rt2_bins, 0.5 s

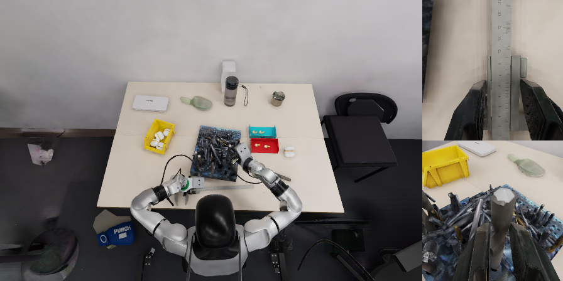R 372 -93 179, 74 58 -35, 61 -79 -2, 16. L 241 89 15, 0 -37 -93, -100 1 0, 29. Camera -29 12 1076, 45 -2 -89, -6 -100 -1

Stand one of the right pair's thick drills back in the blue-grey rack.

0 128 128 121 128 128 128 255 128 128 128 128 128 128 255
